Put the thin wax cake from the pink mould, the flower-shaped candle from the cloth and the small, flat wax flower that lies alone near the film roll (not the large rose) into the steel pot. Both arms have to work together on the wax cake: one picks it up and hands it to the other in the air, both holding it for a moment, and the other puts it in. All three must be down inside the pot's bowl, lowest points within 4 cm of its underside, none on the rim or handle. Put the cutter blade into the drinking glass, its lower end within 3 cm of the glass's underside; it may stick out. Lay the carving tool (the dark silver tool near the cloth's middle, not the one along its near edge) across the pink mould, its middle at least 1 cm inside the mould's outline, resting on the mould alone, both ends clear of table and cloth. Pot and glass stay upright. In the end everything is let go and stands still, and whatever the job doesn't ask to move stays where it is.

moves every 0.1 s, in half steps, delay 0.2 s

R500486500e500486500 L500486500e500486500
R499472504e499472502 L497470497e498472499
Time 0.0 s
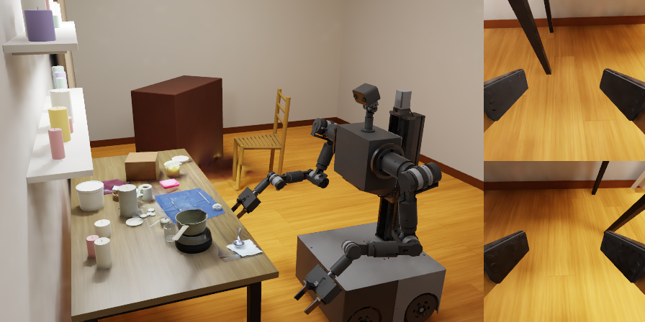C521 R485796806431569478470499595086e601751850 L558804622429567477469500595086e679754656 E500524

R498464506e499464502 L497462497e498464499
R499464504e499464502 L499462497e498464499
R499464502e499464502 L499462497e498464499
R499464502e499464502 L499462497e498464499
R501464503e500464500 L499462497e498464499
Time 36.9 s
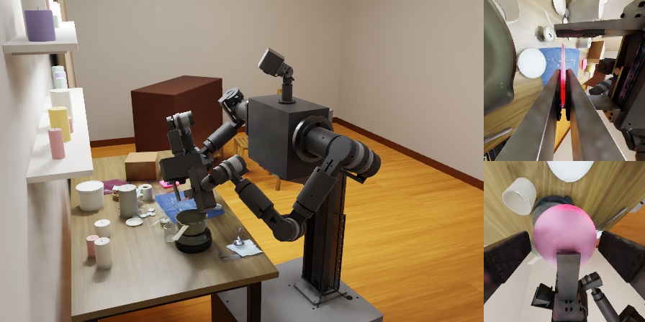C521 R449687630527582449588500547080e441670717 L451685629461557572473418550003e531672543 E468560

R472506564514502507460 L509482421469500484498
R465530582521502511466 L505486416461500480498
R460548595525502513479e500510534 L503488414459500478498
R458554599527504512492e504512538 L499508442471500486498
R462556596527504512500 L496530470483500491498
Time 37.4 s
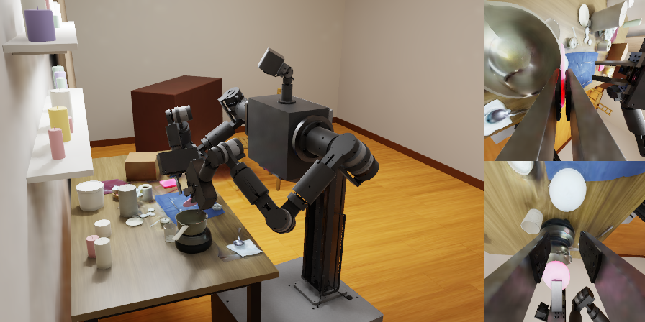C521 R442689645522588459589500546029e437668723 L454681610470578556463437568003e525660536 E468560

R458554597527504514500 L498552492492500494498
R458554599529504514500 L496560506
R460554599529502512500 L498552508
R460556599527502512500 L498538502
R463556588523504513500 L500522500
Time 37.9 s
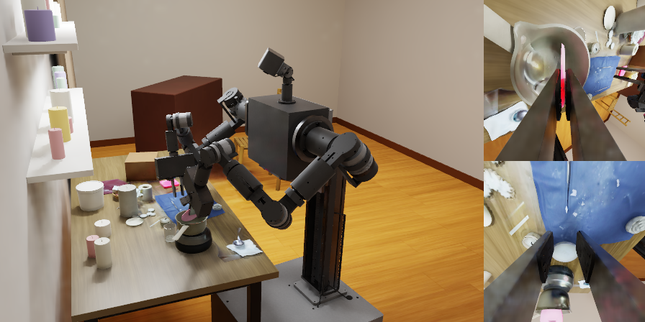C521 R431703670509598482590500544025e438670734 L453691605475585546459448575003e522655536 E469560

R469554580521504511500 L502512500
R483550547514502505500 L500504500e505514510
R493548518506500502500 Le503514512
R498534504
R500520502e514514501
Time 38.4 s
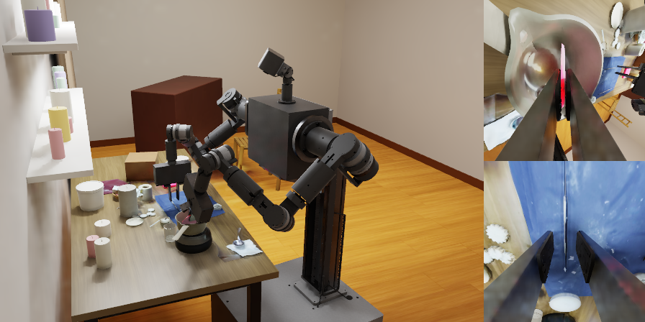C521 R423718689500600499591500542025e441672746 L453696605475585546459448575003e523659537 E469560

R500508500e510510497
hold
hold
hold
L500500500500500500518
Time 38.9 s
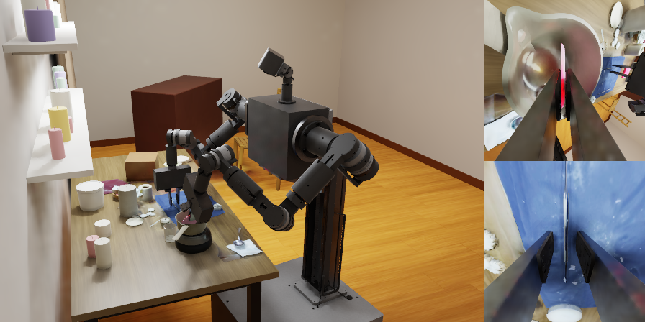C521 R423722689500600500591500542025e443674746 L453696605475585546459448575003e523659538 E469560

L500500500500500500518
L500500500500500500507
hold
hold
hold
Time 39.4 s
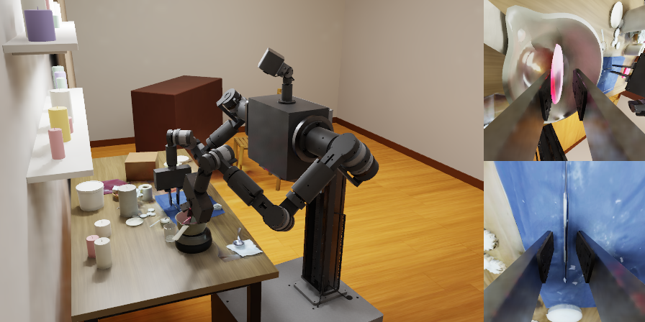C521 R423722689500600500591500542025e443674746 L453696605475585546459448575020e523659538 E469560

L500498498
L502496498
L506484492
L507474486
L509464481
L511458479
L516452463502500502500
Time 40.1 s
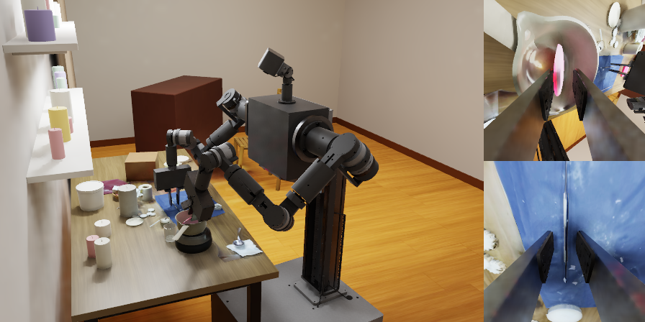C521 R423722689500600500591500542025e443674747 L454691603476585547459448575020e524658535 E469560

L521446451504500504500
L528456424512500507500
L532468404519500509500
L536478394519498509500
L537478393519500511500
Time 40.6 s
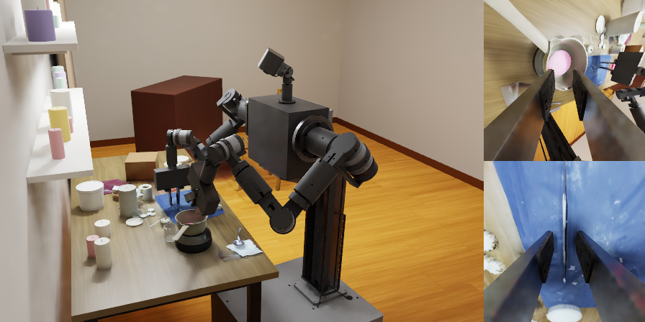C521 R423722690500600500591500542025e443674747 L459679590472581552463441571020e529657527 E468560

L527486424514500507500
L515492455510498503500
L507496482
L502498494
hold
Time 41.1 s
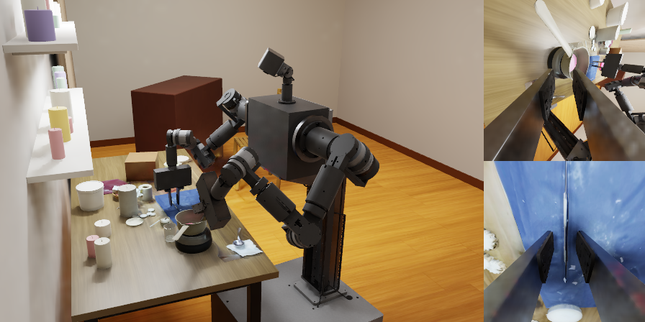C521 R423722689500600500591500542025e443674746 L466675570467571562466430563020e543661515 E468560

hold
R500502502
R500504504
R500504506
R498504506
R498504506
R498504506498498500500
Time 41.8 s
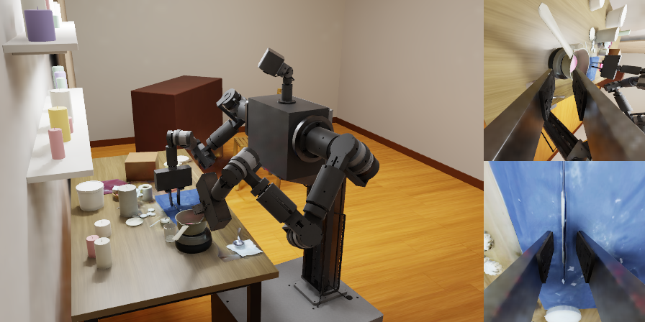C521 R424723690501600500590500543025e443674747 L466675570466571562466430563020e544661515 E468560

R498504502
R500504500
hold
R500502500
R500504500
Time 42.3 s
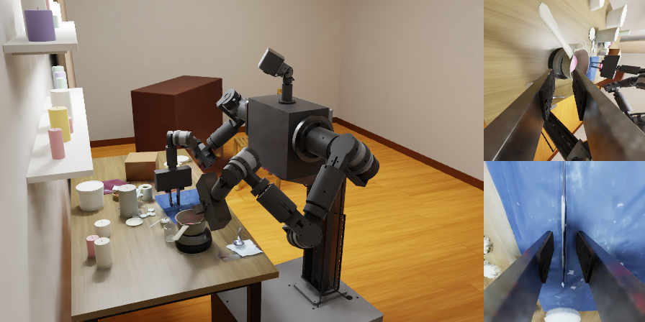C521 R423724690500600499590500543025e444675748 L466675570467571562466430563020e544661515 E468560

R500504500
R498504502
R500504502
R500504500
hold
hold
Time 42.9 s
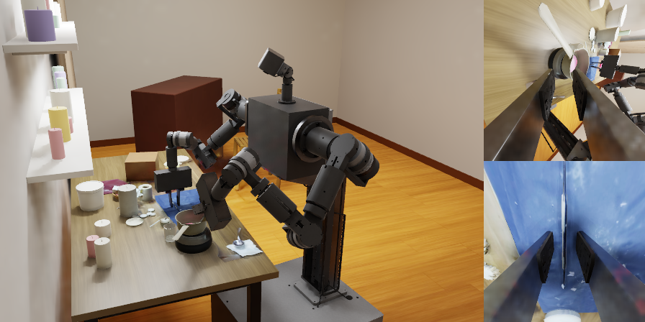C521 R423724690500600498590500543025e444675749 L466675570467571562466430563020e544661515 E468560

hold
R500498500
R500496500
R502496500
hold
hold
R500502502
R500502502500500500475
R500500500500500500475
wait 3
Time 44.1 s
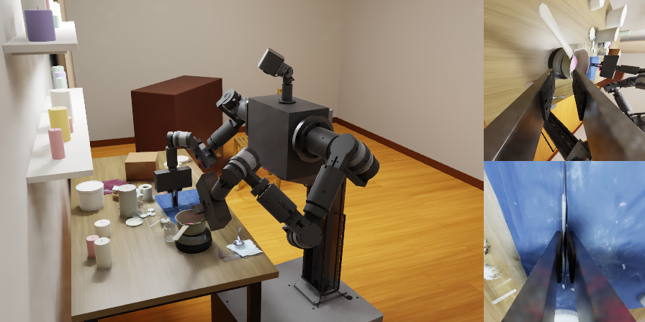C521 R424724690500600499590500543004e444675749 L466675570467571562466430563020e544661515 E468560

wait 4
R500494502
R500486500
R495474514
R492462529
R482472567
R474486600
R471492618
R469494620
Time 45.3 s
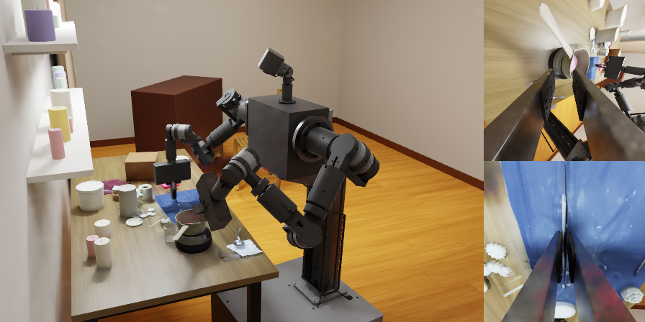C521 R421718700500600499590500544004e444672756 L466675569466571562466430563020e544661515 E469560

R469496624
R469494624
R469494622e540470570
R469496622e540470562
R476506600
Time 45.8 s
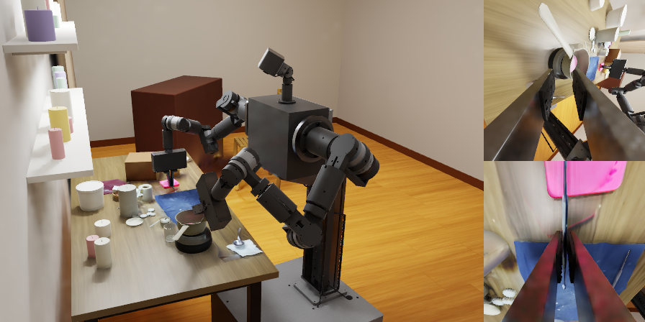C521 R413717732500600499590501544004e453665779 L466675569467571562466430563020e544661515 E469560

R480512577
R490520543
R497524514
R500516502
R500508500
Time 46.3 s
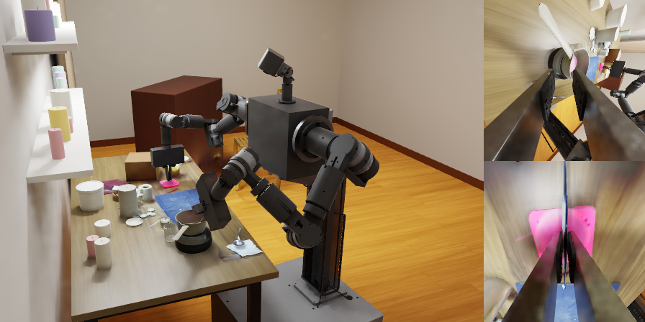C521 R408720752500600499590500543004e460660790 L466675570467571562466430563020e544661515 E469560

hold
hold
hold
hold
R500498500502500500514
R500498500502500500514
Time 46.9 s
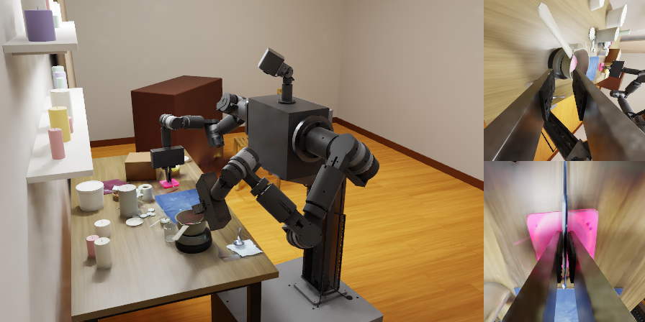C521 R407721753500600499590501543004e461660790 L466675570467571562466430563020e544661515 E469560

R500500500500500500506
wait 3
R500496500
R500494500
R500476500
R500456500
